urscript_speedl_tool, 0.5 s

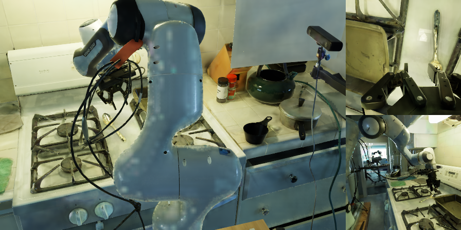R -204 689 1159, 20 98 10, -87 22 -44, 46. Camera 769, 0 54 84, 100 0 0

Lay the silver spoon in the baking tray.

speedl(in_tool([0.016, 0.046, 0.065, -0.18, -0.01, -0.05]), a=5)
rq_move(128)
